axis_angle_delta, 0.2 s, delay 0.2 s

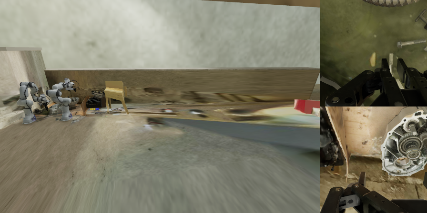R 352 -363 418, 51 -1 -86, 1 100 -1, 88. L 443 244 33, 0 0 -100, 76 65 0, 19. Camera -2819 -1555 1229, 92 -17 -36, -19 -98 0

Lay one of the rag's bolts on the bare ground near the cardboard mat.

left position: 0.1 0.1 -0.7; rotation: 0.07 1.00 -0.07 0.4; gripper: 1.2
